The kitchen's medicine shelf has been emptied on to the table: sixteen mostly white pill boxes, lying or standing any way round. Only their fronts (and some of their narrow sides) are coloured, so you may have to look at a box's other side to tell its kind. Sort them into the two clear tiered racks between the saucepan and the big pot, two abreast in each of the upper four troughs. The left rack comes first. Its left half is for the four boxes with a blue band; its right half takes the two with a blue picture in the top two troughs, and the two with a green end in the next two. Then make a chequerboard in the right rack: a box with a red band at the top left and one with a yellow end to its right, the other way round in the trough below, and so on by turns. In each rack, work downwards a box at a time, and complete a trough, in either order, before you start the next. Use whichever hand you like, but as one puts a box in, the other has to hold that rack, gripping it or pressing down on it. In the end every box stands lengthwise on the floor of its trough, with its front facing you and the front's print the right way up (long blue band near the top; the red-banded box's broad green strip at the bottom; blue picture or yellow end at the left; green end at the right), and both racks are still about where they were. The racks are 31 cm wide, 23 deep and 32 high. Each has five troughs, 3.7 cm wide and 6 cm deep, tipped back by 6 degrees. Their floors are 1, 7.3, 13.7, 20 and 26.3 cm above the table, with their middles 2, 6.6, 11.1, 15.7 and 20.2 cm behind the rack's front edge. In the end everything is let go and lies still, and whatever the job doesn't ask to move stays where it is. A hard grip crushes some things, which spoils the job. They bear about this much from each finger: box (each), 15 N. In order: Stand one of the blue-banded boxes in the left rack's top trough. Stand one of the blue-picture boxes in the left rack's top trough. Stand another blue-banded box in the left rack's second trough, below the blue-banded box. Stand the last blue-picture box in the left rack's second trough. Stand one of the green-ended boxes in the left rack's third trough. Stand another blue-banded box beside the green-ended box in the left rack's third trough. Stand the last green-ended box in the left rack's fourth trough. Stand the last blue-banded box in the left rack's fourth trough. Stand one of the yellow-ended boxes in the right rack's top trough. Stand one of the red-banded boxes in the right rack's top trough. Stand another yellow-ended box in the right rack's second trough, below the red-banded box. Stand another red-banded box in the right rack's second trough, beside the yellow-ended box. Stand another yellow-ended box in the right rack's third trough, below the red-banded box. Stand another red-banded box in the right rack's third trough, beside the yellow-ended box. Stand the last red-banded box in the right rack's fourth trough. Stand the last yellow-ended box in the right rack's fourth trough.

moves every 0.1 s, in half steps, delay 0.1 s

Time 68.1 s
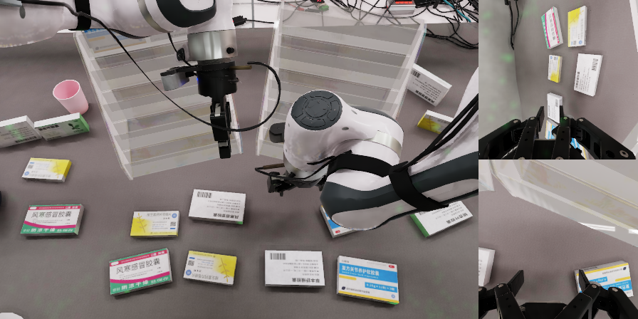C559 R535684338507599512600493506088e607540285 L493647342508576436500564577029e410554305

R560482472504558498500
R560484472504558500500
R560484474506558500500
R560484474506558498500
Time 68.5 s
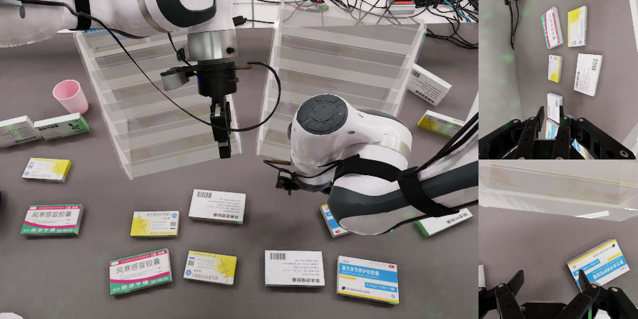C559 R541684336511599511597492478088e608539283 L493647342508576436500564577029e410554305

R560484474506558498500
R558484474506558498500
R558486474506558498500
R558488474508558498500
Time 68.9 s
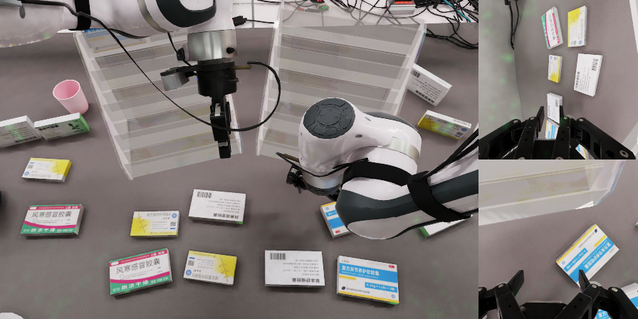C559 R546685333514598510587492451088e609538281 L493647342508576436500564577029e410554305

R558488474508558498500
R558490472508556498500
R558492474510556496500
R556494474510556496500
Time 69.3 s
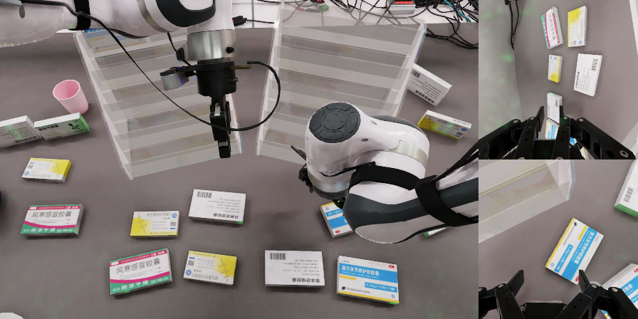C559 R552686331518598508570493428088e610537280 L493647342508576436500564577029e409554305

R546492480508540498500
R542494482508536498500
R540496484508536498500
R538496484508536498500
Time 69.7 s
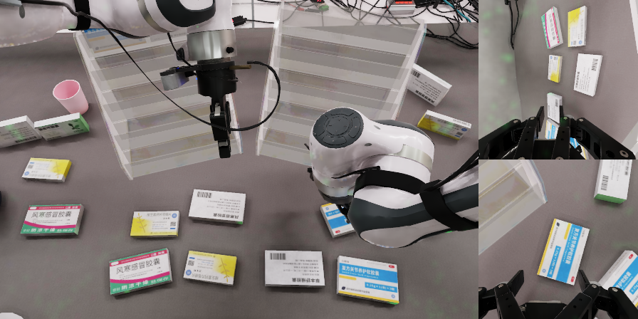C559 R556687329521597507550495414088e610537279 L493647342508576436500564577029e409554305

R534494486506526498500
R530496488506524496500
R528500490508526496500
R526504490508528496500
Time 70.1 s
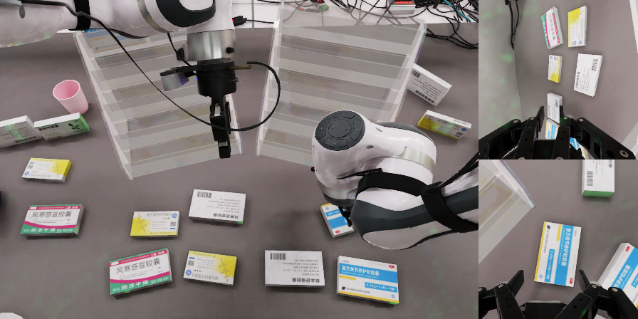C559 R558688328523597506539497408088e610537279 L493647342508576436500564576029e409554305

R526510490508528496500
R524508492506520496500
R522506496504512498500
R520502498504506498500
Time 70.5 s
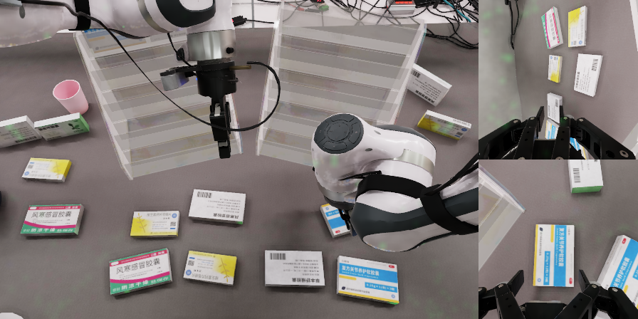C559 R559689327524597506529498404088e610537280 L493647342508576436500564576029e409554305

R518500498504504498500
R516498498
R516498496
R514498498
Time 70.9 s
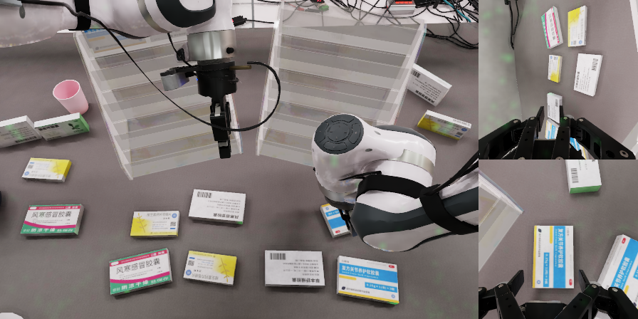C559 R560690327524597505528498404088e610537280 L493647342508576436500564577029e409554305

R512496500
R506494500
R504494500
R500492500
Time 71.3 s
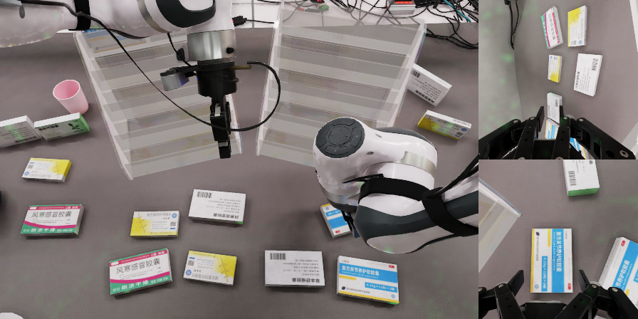C559 R561690327526596506527499404088e610537279 L493647342508576436500564577029e409554305

R500494500
R500494500
hold
hold
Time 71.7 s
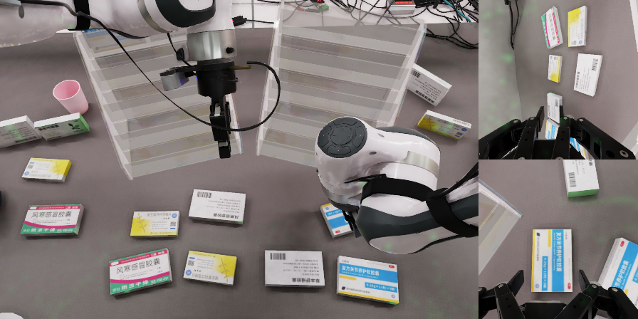C559 R561689327525597507527500404088e611536279 L493647342508576436500564577029e409554305

hold
hold
R498504502
R498504502
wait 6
R502516502
R504530506
R504530504
R506534504
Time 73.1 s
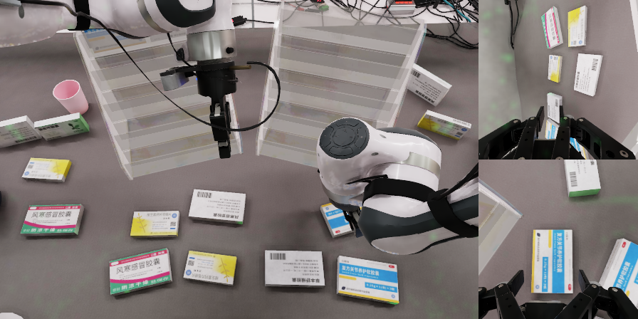C559 R562691327525597507528500404088e610537280 L493647342508576436500564577029e409554305

R504532504
R504530504
R502522504
R502520504
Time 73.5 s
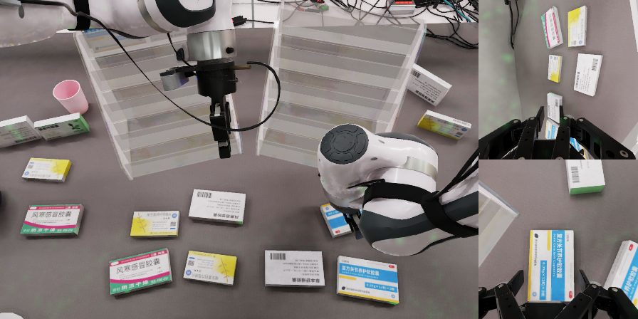C559 R563695327525597507528500404088e608538282 L493647342508576436500564577029e409554305

R500518504
R502520504
R502520504
R502520504
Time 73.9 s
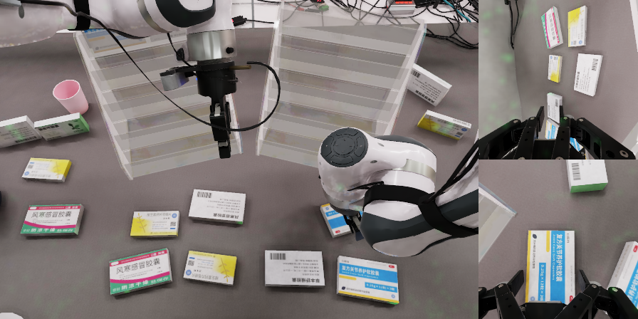C559 R564697328525597507529500404088e606539283 L493647342508576436500564577029e409554305

R500516504
R498510504
R498506504
R496502504
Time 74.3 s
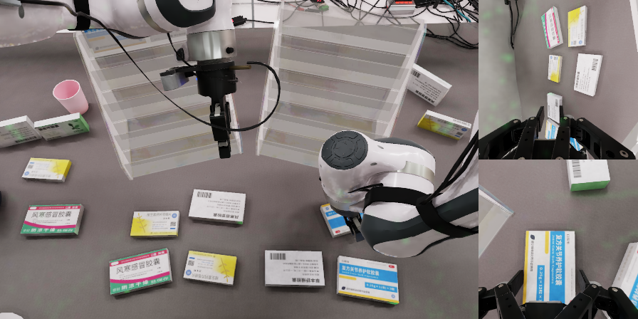C559 R564699328525597507528499404088e605540284 L493647342508576436500564577029e409554305

R496502504
R496502504
R496502504
R496502504
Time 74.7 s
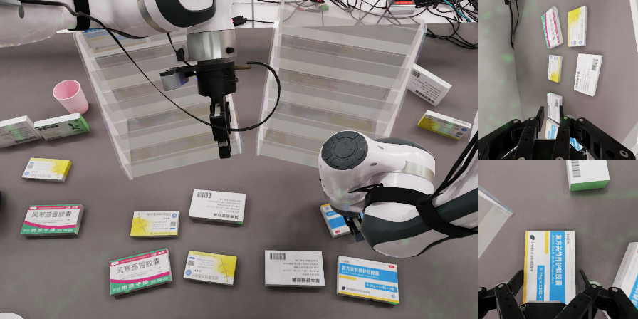C559 R564699328525597507528500404088e605540284 L493647342508576436500564577029e409554305

R496502504
hold
hold
hold
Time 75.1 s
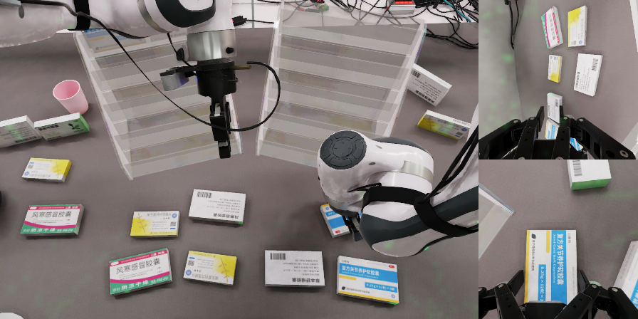C559 R563699328525597507528500404088e605541284 L493647342508576436500564577029e409554305

hold
hold
hold
R502498498500500500485 L500500500500500500521
R502498498500500500485 L500500500500500500521
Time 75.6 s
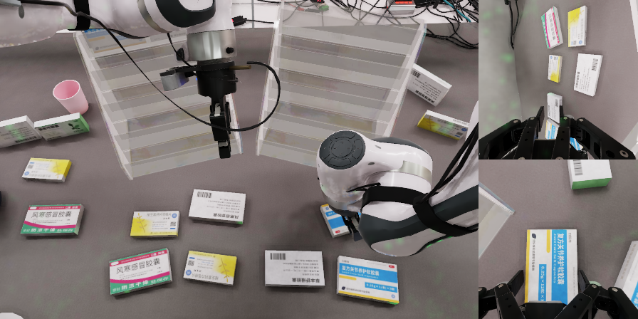C559 R563700328525597507528500404088e605541285 L493647342508576436500564577030e409554305

R502498498500500500486 L500500500500500500520
L500500500500500500506
hold
hold
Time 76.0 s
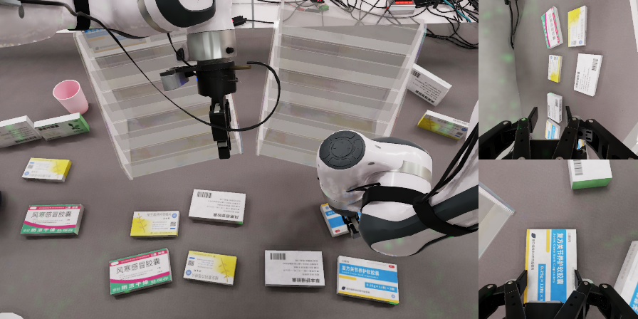C559 R563700328525597507528500404074e605541284 L493647342508576436500564577050e409554305

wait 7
R502480498500494500500
R502462500500488500500
R498450500500474502500
R496440500500460502500
R488434500502450502500
R482432498502446502500
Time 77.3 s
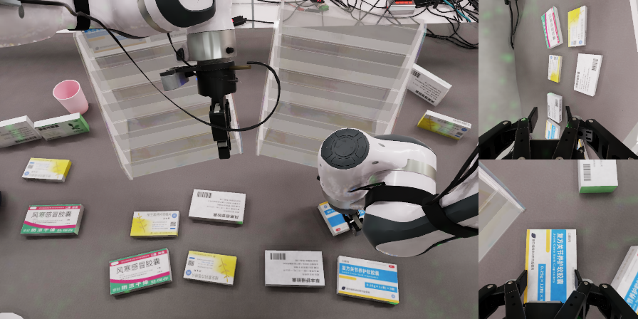C559 R561694329522597511542501409074e608538281 L493647342508576436500564577050e409554305

R470434498502444500500
R460438498504444498500
R458448500504444498500
R460456500504444496500
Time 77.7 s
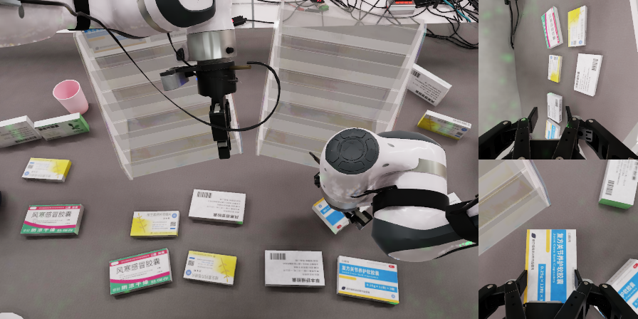C559 R555685329517597519565503424074e613535277 L493647342508576436500564577050e409554305

R460464500504444496500
R460468502506444494500
R454470502506444494500
R450470502508444494500
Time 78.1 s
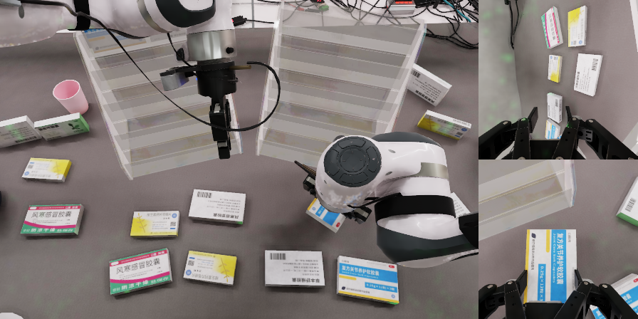C559 R551682329514595526583502445074e614534274 L493647342508576436500564577050e409554305

R444472502508444494500
R442472504508444494500
R440474504508444494500
R440474504508444494500
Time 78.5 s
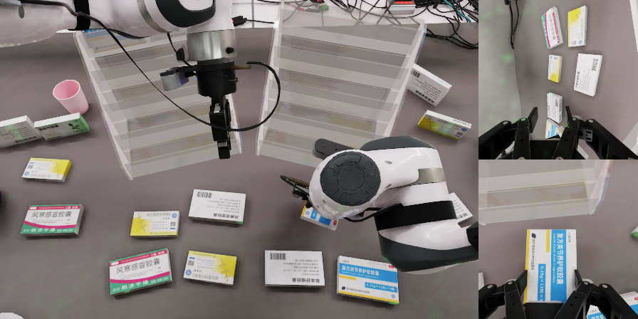C559 R546679329511594533594501466074e614534273 L493647342508576436500564577050e409554305

R440476504510446492500
R440476504510446490500
R438478504510446490500
R438480504510446488500
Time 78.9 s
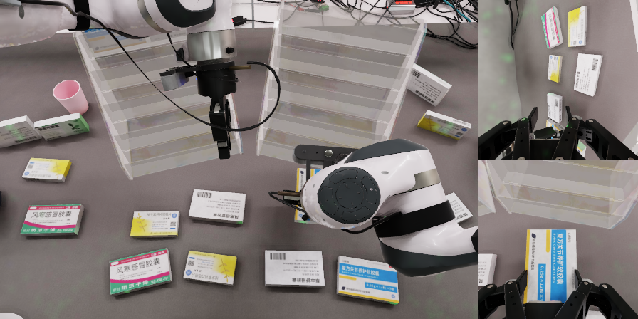C559 R539676329505591541600497495074e614534273 L493647342508576436500564577050e409554305

R436482504512446486500
R436484502512446486500
R436488502512448484500
R436490504512448482500
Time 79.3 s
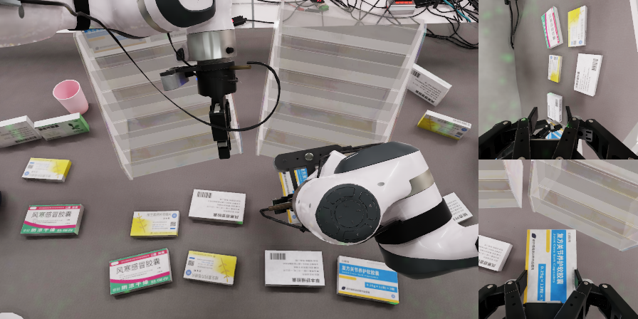C559 R533672329500588547598491518074e613534272 L493647342508576436500564577050e409554305

R434492504514448480500
R434492506514450480500
R434492506516450478500
R436492506518452478500
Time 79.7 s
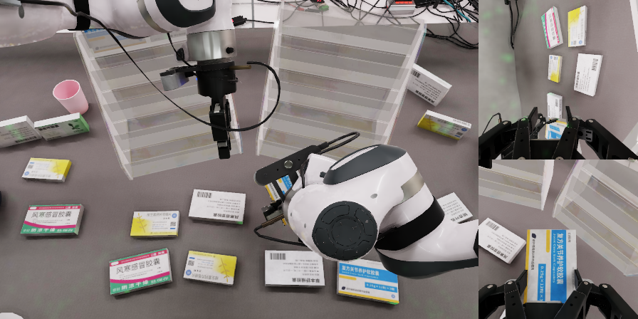C559 R526670329494585553589481541074e612534272 L493647342508576436500564577050e409554305

R436492508518452476500
R436490506518452476500
R436490508520452474500
R436490508520454474500
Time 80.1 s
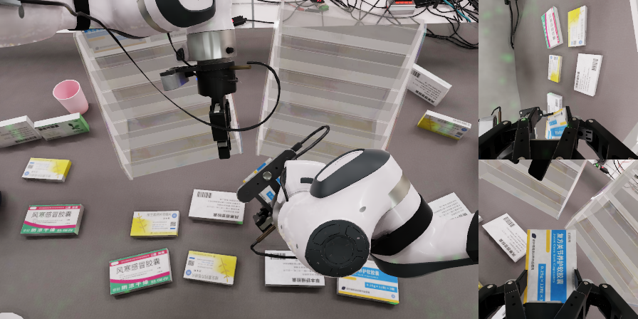C559 R518667330488580559572466560074e609535272 L493647342508576436500564577050e409554305

R436490508520456474500
R436488506522456474500
R436488508522456472500
R438488508522456472500
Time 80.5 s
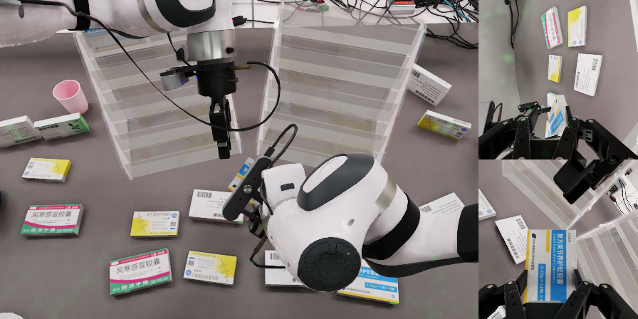C559 R512665331484575564555453569074e607536273 L493647342508576436500564577050e409554305

R438486510524458470500
R440486510524458470500
R440484512526458470500
R442482512526460470500
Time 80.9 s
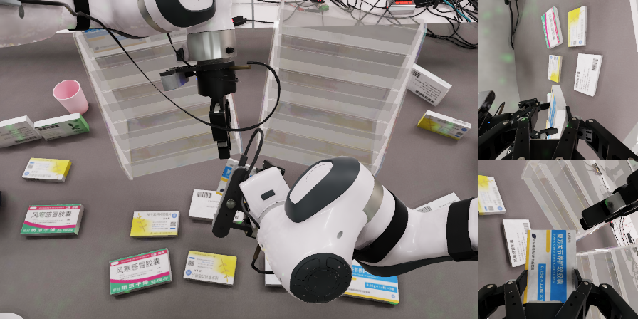C559 R505661332479569569529437572074e605537273 L493647342508576436500564577050e409554305

R448480516526460468500
R456480518526462468500
R466478522520472476500
R474478524514482482500
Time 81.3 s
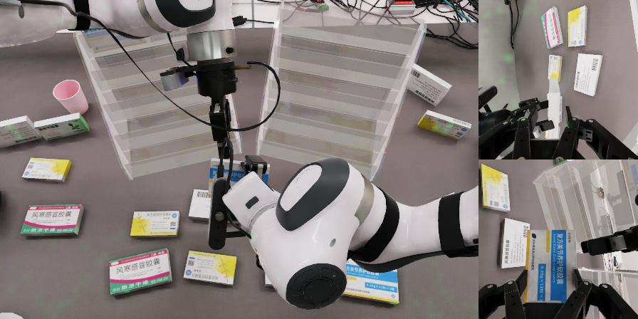C559 R501657335475563573507426567074e604538273 L493647342508576436500564577050e409554305

R480478524508488488500
R484478524506492492500
R486480522504496494500
R488480520502496496500
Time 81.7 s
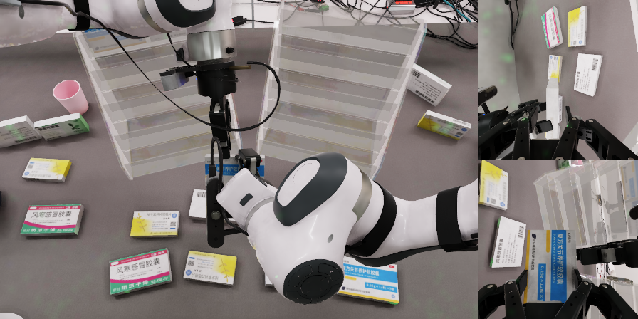C559 R499655337475562574502424564074e604538273 L493647342508576436500564577050e409554305

R490480518
R492480516
R492480514
R492484510
